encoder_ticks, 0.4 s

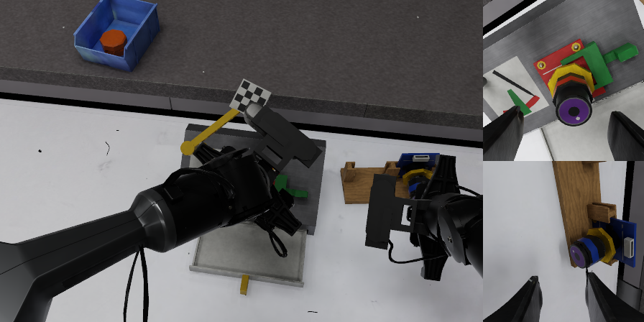R joints 11 100 -63 -16 24 -64, 429 -233 112, 58 1 -82, 82 2 58, 31. L joints -47 117 -96 29 52 -33, 405 8 149, 56 1 -83, -42 -86 -30, 61. Camera 18 -46 758, 57 10 -81, 18 -98 0
2179,3183,1330,1868,2320,1320,31,1518,3375,958,2382,2643,1678,61

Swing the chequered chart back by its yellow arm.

2179,3183,1330,1868,2320,1320,30,1615,3247,1036,2307,2490,1894,38
